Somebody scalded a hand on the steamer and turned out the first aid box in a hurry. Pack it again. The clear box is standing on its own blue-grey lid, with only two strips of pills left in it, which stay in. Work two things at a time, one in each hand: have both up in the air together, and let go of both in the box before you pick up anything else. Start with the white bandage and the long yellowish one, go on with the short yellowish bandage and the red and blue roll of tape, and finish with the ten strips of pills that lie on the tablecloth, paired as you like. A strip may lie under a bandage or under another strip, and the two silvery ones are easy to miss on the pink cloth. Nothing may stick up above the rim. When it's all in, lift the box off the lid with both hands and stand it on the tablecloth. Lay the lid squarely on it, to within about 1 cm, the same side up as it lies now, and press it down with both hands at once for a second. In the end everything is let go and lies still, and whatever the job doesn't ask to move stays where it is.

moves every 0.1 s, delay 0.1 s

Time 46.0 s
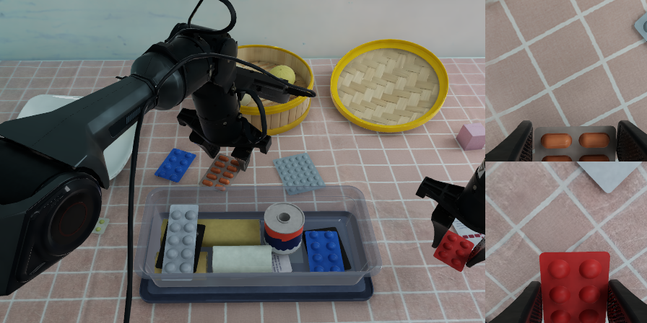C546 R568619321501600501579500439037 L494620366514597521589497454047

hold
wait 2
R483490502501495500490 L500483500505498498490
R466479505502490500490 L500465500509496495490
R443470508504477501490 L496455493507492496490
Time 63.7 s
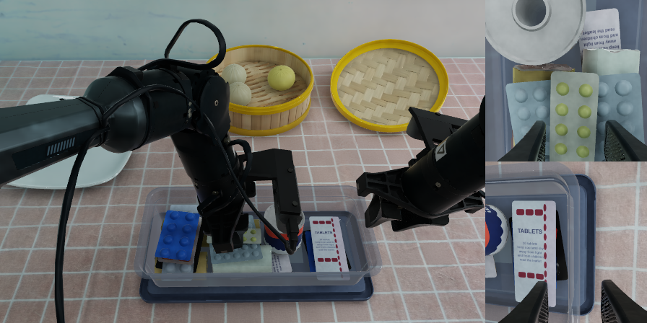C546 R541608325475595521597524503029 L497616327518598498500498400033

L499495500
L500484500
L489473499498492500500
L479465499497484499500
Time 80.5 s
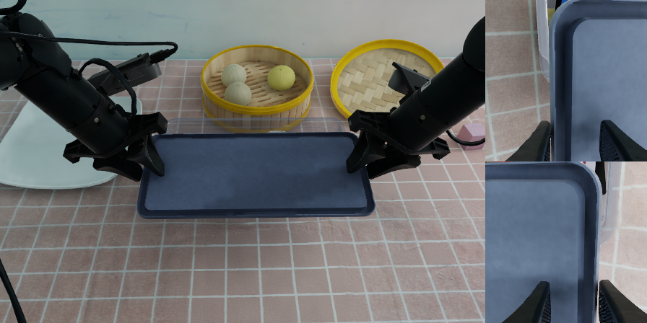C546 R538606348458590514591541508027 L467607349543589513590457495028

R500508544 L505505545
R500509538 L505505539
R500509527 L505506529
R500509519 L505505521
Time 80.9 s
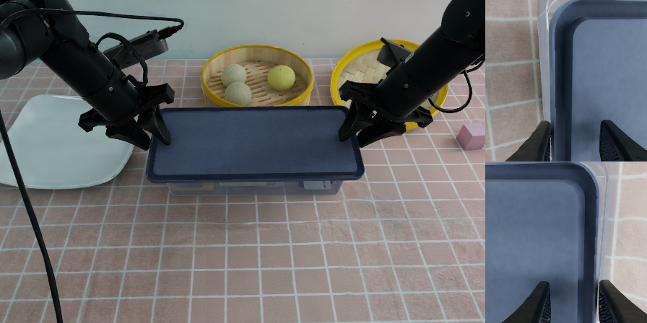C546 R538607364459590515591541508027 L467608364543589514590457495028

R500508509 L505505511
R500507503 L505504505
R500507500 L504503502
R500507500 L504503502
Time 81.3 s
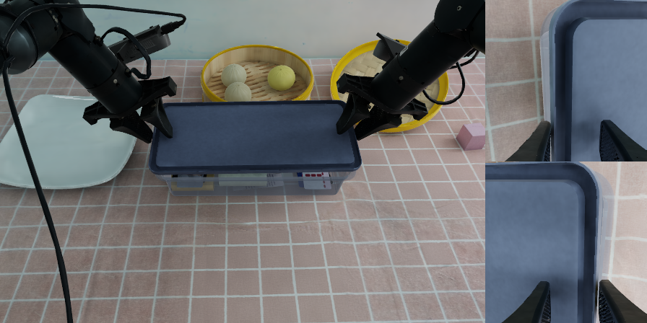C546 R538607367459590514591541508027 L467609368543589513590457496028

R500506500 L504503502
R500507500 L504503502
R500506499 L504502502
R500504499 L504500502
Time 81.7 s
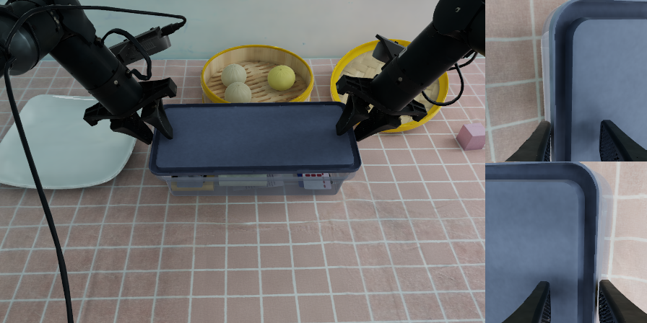C546 R539608367459590513591541508027 L467609368543589513590457496028

L504499502
L503499501
L502500500
R499501499
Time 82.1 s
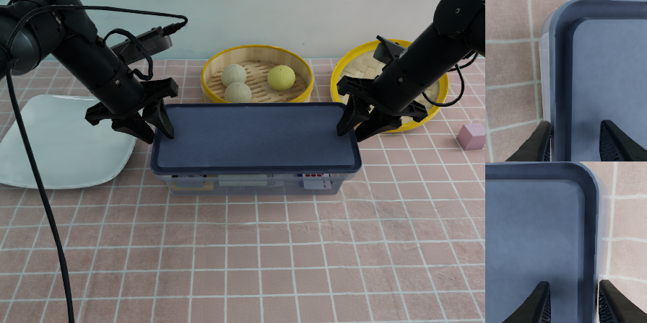C546 R539609367459590513591541507027 L468609368543589513590457495028

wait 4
R498504500 L501504500
R498508500499500501500 L501508500499500499500
R498510501498500501500 L501510500
R498509501 L500512500498500499500
R498507501 L500510500
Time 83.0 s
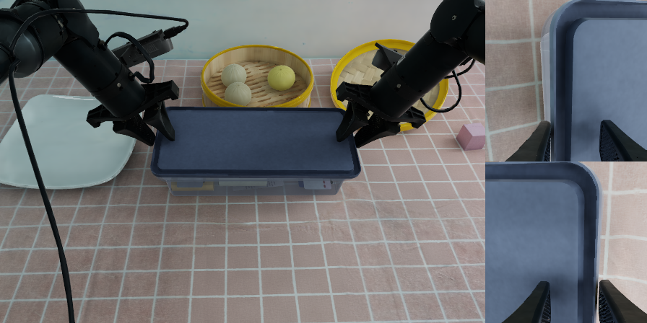C546 R539612367459590511591541506027 L468611368543589512590457496028

R498503502500499500500 L500508500
R498502502 L500506500
R498500502 L500504500
R498500501501499500530 L500503500499500500529
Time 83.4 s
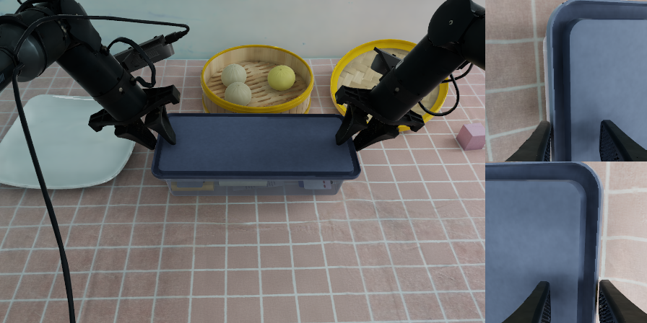C546 R539613367459591510591541505027 L468613368543590512590457496028

R498500501501499500530 L500503499499500500529
R501501502501499500515 L496503500499500500516
R507502503 L489504502
R508502503 L489504501
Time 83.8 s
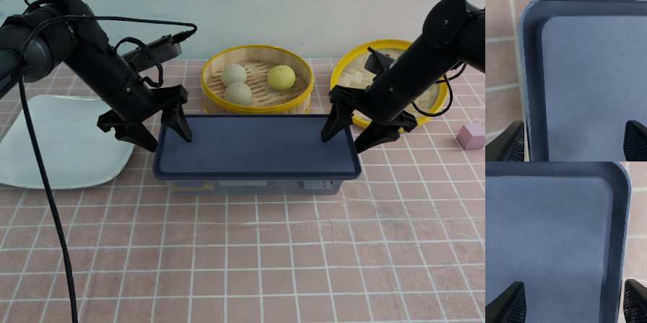C546 R536613366457590510590543506056 L471612368545589511589455495057

R507502503 L489504502
R507501503 L490502502
R507499503 L491501502
R506498502 L492499502
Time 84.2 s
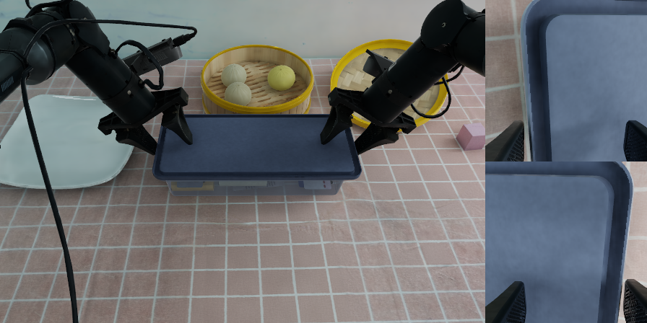C546 R536614366457590509590543507056 L471614367545588510589455495057

R504498502 L493499502
R504498501 L496499501
R504498501 L498499501
R503499501
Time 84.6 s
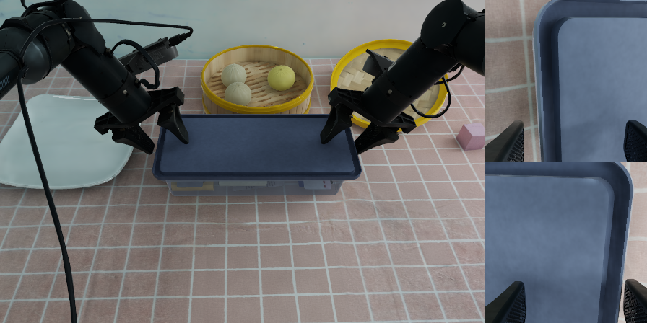C546 R536614366457590509590543507056 L470614368545589510589455496057

R503499501
R502499501
hold
hold
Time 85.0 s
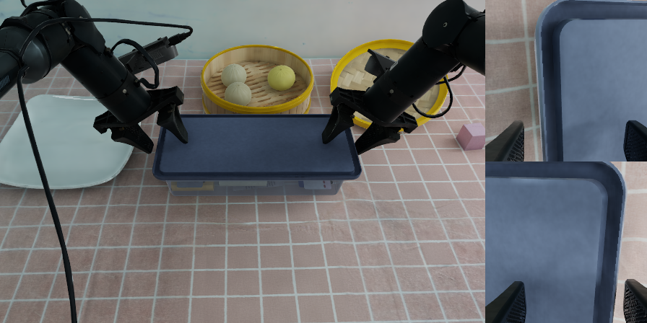C546 R537614367457590510590542507056 L470614368545589511590456496057

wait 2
R502493500503500500500 L497494500503499500500
R505487500506500500500 L495488500506499500500
R506482500508500500500 L495483499508500500500
R505481499508500500500 L496479500509500500500
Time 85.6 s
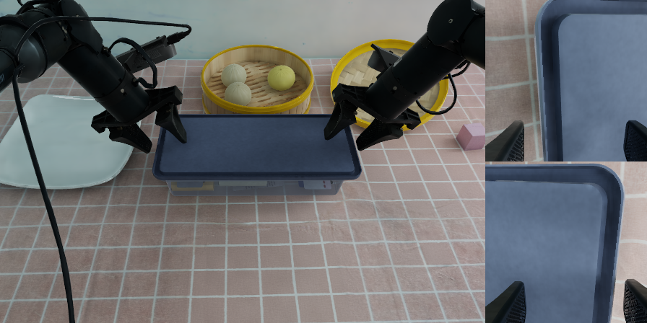C546 R537612367457589512590542508056 L469613367544589511590456495057

R501488499505500500460 L500485501507499500460
R497495498502500500460 L503491501504499500460
R496503497499500500460 L504500501502499499460
R495508497499500500478 L504505500501499499478
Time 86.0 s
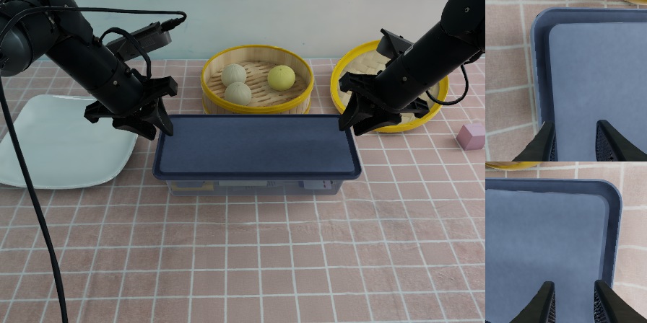C546 R539606368457588520590541511012 L468607368544588518590457492014

R495514497 L504510500501499500495
R495519497 L505514500
R496522497 L505517501
R495524496 L504519501
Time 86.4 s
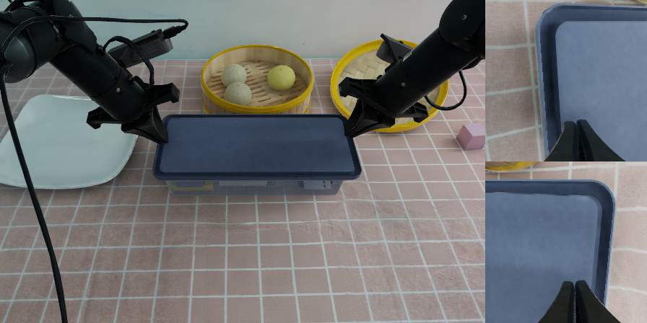C546 R539609368458588521591541510000 L468610368543588519590457492000

R494526496 L503521501
R493529496497499501500 L503523500
R493523496497499501500 L503518500
R494519495497499501500 L502518498
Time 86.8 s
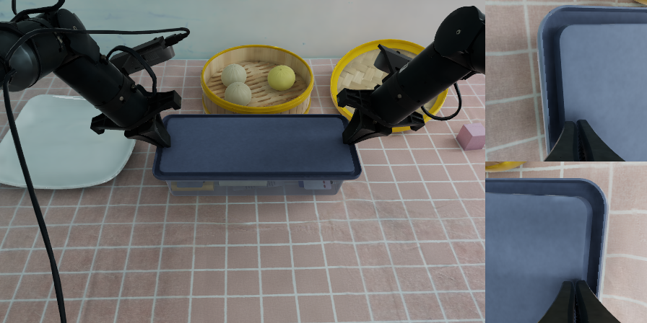C546 R539613369458588523591541511000 L469613369544587521590457491000

R495519493496499500500 L502518497
R495519493495499500500 L501518496497500500500
R495519492495499500500 L501518496497500500500
R495519492495499500500 L501518496497500500500
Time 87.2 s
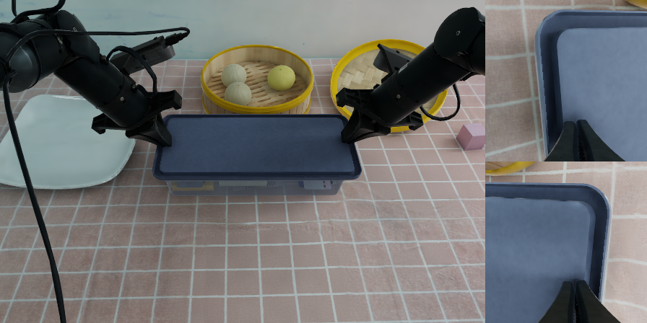C546 R539613369457587523591541511000 L469613369545587522590456490000

R496518493495499500500 L501517496496500500500
R496517493495499500500 L500517496496500501500
R496517493495499499500 L500517496496500501500
R497515493496499499500 L501515496496500500500
R497515493496499499500 L501515496497500500500
R497516493496499499500 L500516496497500501500
R497516493496499499500 L500516496496500501500
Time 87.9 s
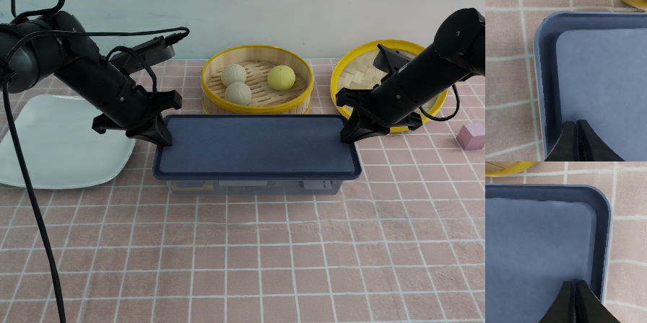C546 R539613370457587524590541511000 L469613369545586522589456490000

R497515493496499499500 L500516496496500501500
R497515493496499499500 L500515496496500501500
R497515493496499499500 L501515496496500501500
R497516493496499499500 L500516496496500501500
R497516493496499499500 L500515496496500501500
R497516493496499499500 L500515496496500501500
R497516493496499499500 L501515496496500501500
R497516493496499499500 L501515496496500501500
R497515493496499499500 L500516496496500501500
R497515493496499499500 L500515496496500501500
R497503492496499499500 L500502495496500501500
R497490492496499499500 L500490495496500501500
R497480492495499499500 L500480495498500500500
R498470493496499499500 L500470496501500499500
R512460492503499500540 L488461494506500499540
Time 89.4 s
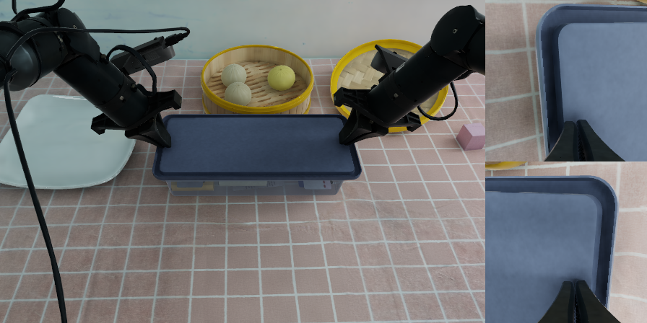C546 R538612368457588519590542510000 L469613368544588519590456491000

R526454492510500500540 L476452492511499500540
R530456493512500500537 L472455491511499500538
R530460496512501501517 L472464493509499500518
R519470499509501501505 L484475497506500500505
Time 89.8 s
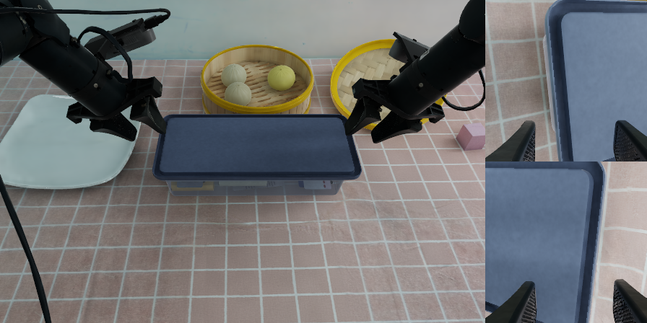C546 R543604363458588521591540513046 L463603365544587524590458489047

R510477501507501501500 L493482500504500499500
R504481503505501501500 L499485500503500499500
R503481504505501501500 L501486500
R502481504505501502500 L501486500
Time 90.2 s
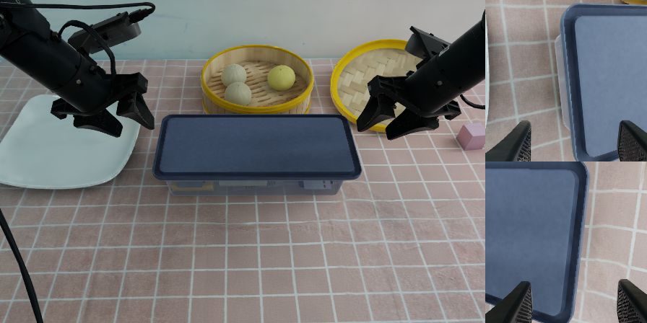C546 R546602363458588524591539514048 L460601364543586526590458488049

R502481504505501502500 L501486500
R502484503504501501500 L501488500
R502489503503501500500 L501491500
R501494502 L500495500
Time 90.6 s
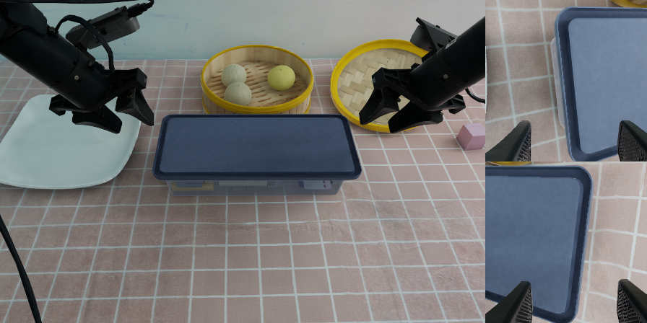C546 R547599363457587526590540515048 L460599364544586527590458487049

R501496502 L499497501
R501498501 L499498501
hold
hold
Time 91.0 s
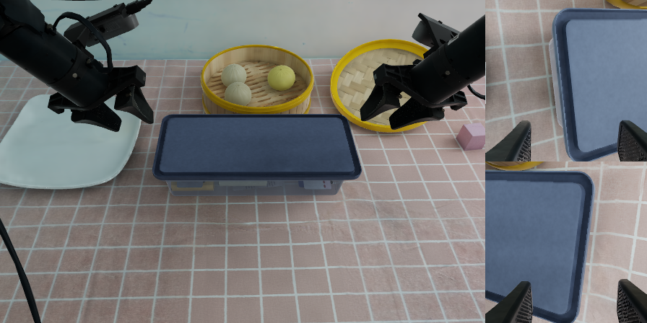C546 R547598364457586528590540515048 L460598364544585528590458487049

hold
hold
hold
hold
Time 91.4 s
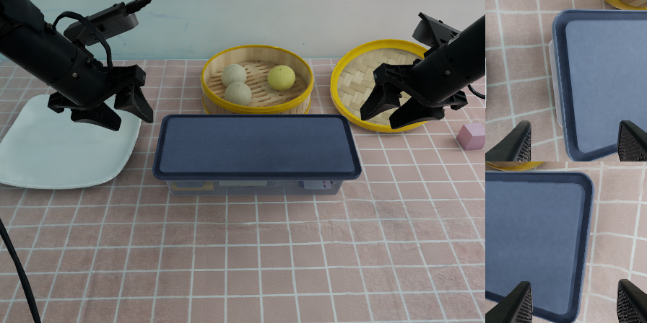C546 R547598364457586528590540515048 L460598364544585528590458487049

hold
hold
hold
hold
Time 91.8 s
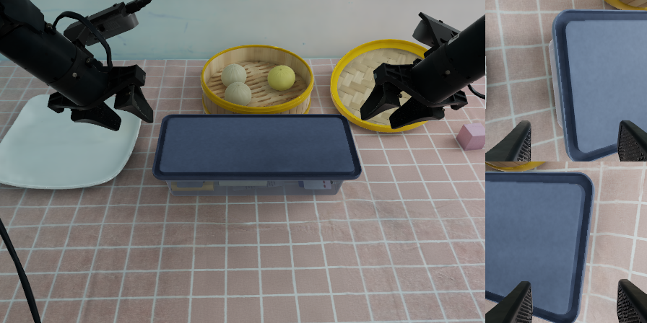C546 R547597364457586528590540515048 L460598364544585528590458487049

hold
hold
hold
hold
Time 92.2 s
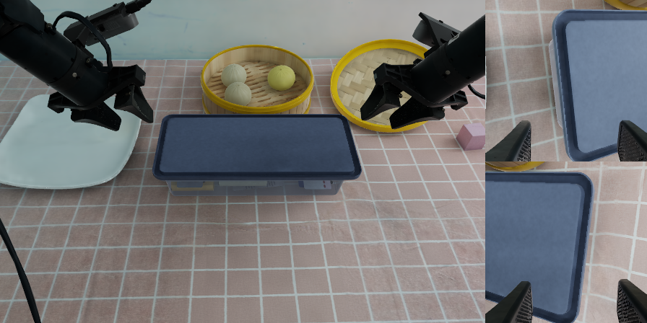C546 R547598364458586528591540515048 L460598364544585528590458487049

done
